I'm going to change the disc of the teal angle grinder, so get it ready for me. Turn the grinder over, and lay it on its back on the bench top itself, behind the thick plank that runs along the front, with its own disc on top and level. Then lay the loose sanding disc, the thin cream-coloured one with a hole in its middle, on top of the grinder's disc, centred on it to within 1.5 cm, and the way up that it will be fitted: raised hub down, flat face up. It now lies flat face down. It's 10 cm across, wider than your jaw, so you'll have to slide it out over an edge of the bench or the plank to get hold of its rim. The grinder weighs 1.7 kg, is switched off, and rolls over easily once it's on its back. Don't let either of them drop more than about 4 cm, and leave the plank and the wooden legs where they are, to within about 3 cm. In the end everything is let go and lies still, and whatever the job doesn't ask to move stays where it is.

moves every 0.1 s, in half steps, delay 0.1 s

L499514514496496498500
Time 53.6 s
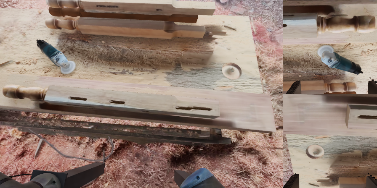C570 R593587288503587549400499508088 L379584304503587549400498509087

L496526526492492495500
L491556555485482489500
L489576575481476484500
L485594595478470482500
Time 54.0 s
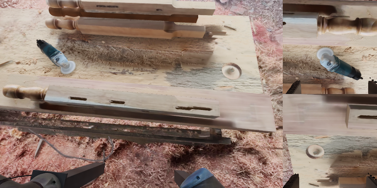C570 R593587288503587549400499508088 L378591310503590544400503501087

L484596599476470482500
L484598601473468483500
L484600601473468483500
L484598599475466486500
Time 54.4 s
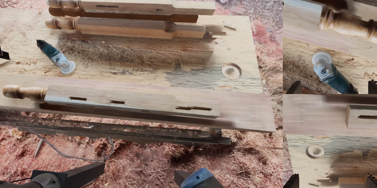C570 R593587288503587549400499508088 L375609328506595530403513481087

L484598599475466486500
L484598601473466487500
L484600601473466489500
L484600601473466491500
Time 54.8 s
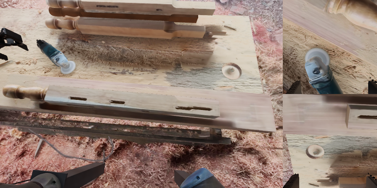C570 R593587288503587549400499508088 L372627346510598516411516458087

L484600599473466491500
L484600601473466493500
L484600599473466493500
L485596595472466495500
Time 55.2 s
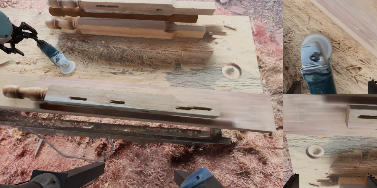C570 R593587288503587549400499508088 L369648367513599499425509435087

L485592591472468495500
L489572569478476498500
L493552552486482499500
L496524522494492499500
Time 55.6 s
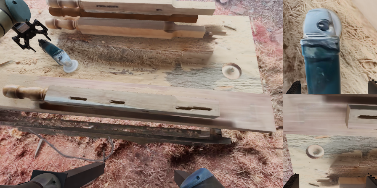C570 R593587288503587549400499508088 L366661380516598488437500423087

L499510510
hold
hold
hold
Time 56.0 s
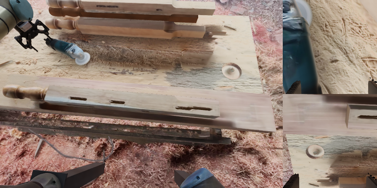C570 R593587288503587549400499508088 L366663381516598487438500422087

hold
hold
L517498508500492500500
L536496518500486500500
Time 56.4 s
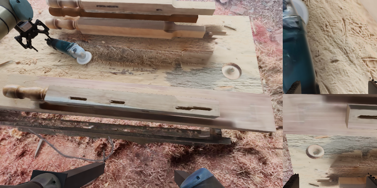C570 R593587288503587549400499508088 L366663382516598487438500421087

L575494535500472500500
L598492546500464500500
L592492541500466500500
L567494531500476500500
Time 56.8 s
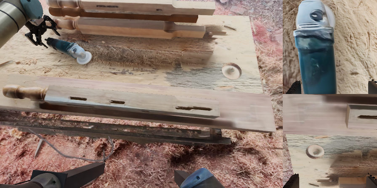C570 R593587288503587549400499508088 L380661388518598490453500412087

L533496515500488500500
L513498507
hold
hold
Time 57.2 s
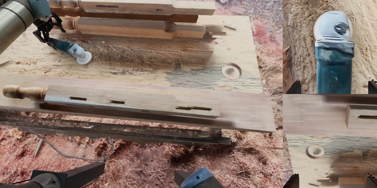C570 R593587288503587549400499508088 L386661390519598491460499408087

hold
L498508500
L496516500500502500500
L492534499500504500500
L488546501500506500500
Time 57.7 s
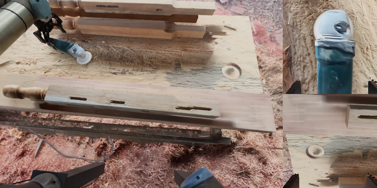C570 R593587288503587549400499508088 L386662391519598491459500409087

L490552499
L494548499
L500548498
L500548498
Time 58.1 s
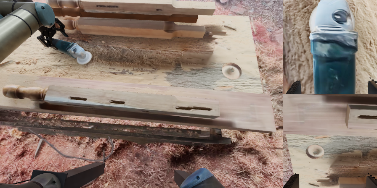C570 R593587288503587549400499508088 L384672391519598491457500410087

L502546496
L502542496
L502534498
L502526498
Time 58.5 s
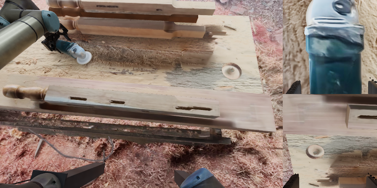C570 R593587288503587549400499508088 L385679390519598491457500409087

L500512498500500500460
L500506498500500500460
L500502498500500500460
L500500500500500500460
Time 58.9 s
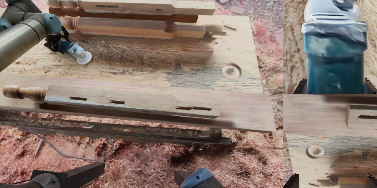C570 R593587288503587549400499508088 L385681390519598491457500409067

L500500500500500500460
L500500500500500500460
L500500500500500500460
hold
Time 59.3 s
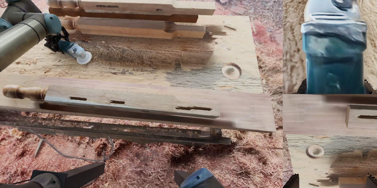C570 R593587288503587549400499508088 L385681390519598491458500409067

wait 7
R491502507502494502500 L500486500
R483506514502488502500 L500470500
R465512531503476506500 L500434500
R452518544503466508500 L502400504
R441520553507458511500 L516380502507510495490
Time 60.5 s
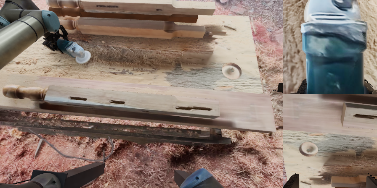C570 R588588293494586550400496495088 L385673390519598490458499409067

R437520554507456511500 L528380497511520491490
R436518556507456511500 L566394486522544480490
R436520556507456511500 L590410479529560471490
R436518556509456511500 L611432471534574465490
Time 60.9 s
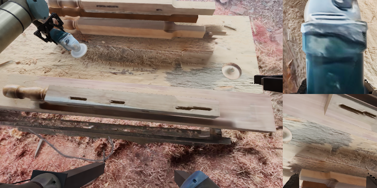C570 R577592303474583549406490467088 L394655387528596495438513422067

R434518556511458511500 L609440470535574465490
R434518556513458511500 L609444470537572465490
R434518556515458511500 L609442470539572466490
R436518556517458512500 L611442471543570466490
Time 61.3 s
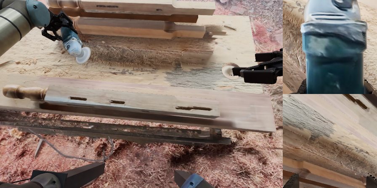C570 R565595313455577546419487442088 L414646382547588498418543463067

R436518556519460512500 L612444469547570468490
R436518556521460514500 L612442469553566467490
R436518556521460514500 L612442469555564467490
R436518556521462514500 L612442467559560468490
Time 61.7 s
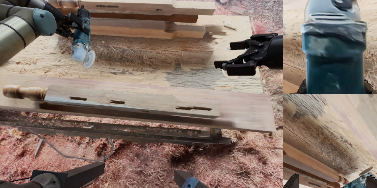C570 R554598322440568542435489424088 L431639377561579500421561509067

R437518554523464514500 L612442469559556468490
R436518556525464514500 L612442469563554468490
R436516556527464515500 L610442468567552468490
R436518556527466517500 L610442466571548471490
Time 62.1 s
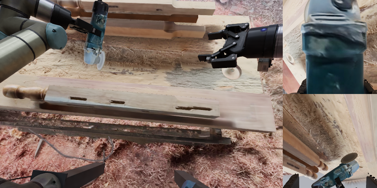C570 R543602332425556535456497410088 L452631371576564502446562557067

R437518554528468519500 L610442464573544471490
R436518556528470519500 L612442467575540471490
R436518556531470517500 L610446466575538471490
R436518556530470519500 L608448468577534473490
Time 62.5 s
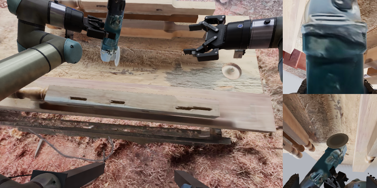C570 R530605344412540526476512404088 L474620365589545506479528594067

R437518554530470519500 L608448466577532473490
R441518553528472519500 L604452468575530473490
R443518549529474517500 L600452467573528473490
R456514538521482514500 L575462477556522479490
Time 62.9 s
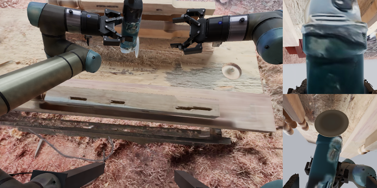C570 R520608352405526517490526404088 L491613360596529506498489599067

R467508527515486509500 L554470481540514486490
R485504513506494505500 L523484492519506494490
R493502507 L511488495508504497490
L500494500
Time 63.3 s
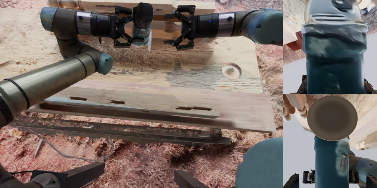C570 R515610357403520511496534406088 L500609357598520503504466594067

L500494500
L500494500
L500494500
L500494500
L500494500
L500496500
hold
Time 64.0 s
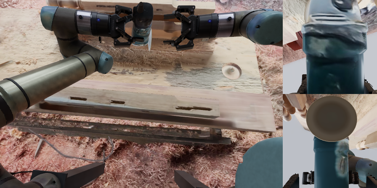C570 R515610357403520511496534406088 L500609357598520502505466594067

R490504501
R480506504
R455514506
R439518508
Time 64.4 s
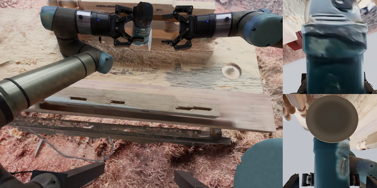C570 R511611358403520511496534406088 L500609357598520502505466594067

R427520507
R431518507
R435516508
R439514506
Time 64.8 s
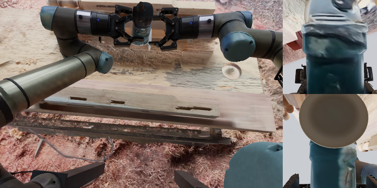C570 R498614359403520511496534406088 L500609357598520502505466594067

R453512504
R468508503
R486506501500502500460
R494502499500502500460
